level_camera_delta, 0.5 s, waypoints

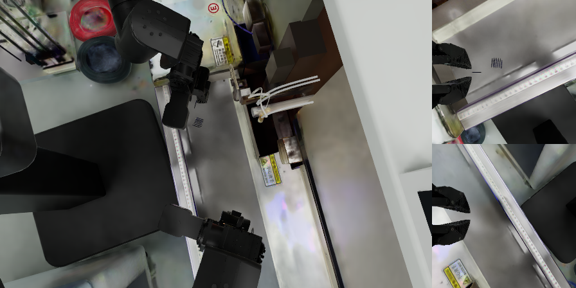R 26 761 -70, 1 100 1, 33 -1 94, 14. L -59 833 263, 0 100 0, -97 0 24, 16. Camera 887, 0 99 16, 100 0 0

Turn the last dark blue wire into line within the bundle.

R502499494499500500501 L500515501500500500498
